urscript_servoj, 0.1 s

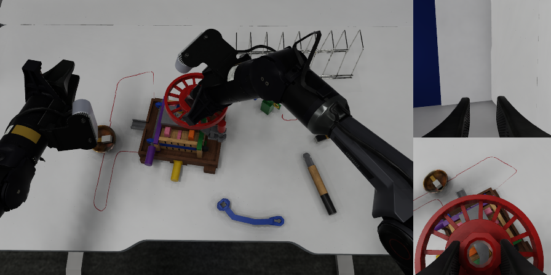R joints 32 105 -90 17 47 -24, 366 16 231, 32 52 -79, 80 -60 -7, 34. L joints -14 63 -34 -4 -13 92, 357 229 301, 95 -20 -22, -22 4 -97, 23. Camera -7 -10 853, 42 1 -91, 2 -100 -1
servoj([0.5641, 1.8319, -1.5734, 0.2977, 0.8197, -0.4135]) # right
rq_move(170) # right
servoj([-0.2479, 1.1029, -0.5926, -0.0704, -0.2283, 1.6063]) # left
rq_move(197) # left

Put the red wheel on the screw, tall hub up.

servoj([0.6654, 1.8933, -1.6328, 0.0106, 0.7743, 0.0092]) # right
rq_move(255) # right
servoj([-0.1515, 1.0463, -0.6545, -0.1495, -0.0662, 1.5363]) # left
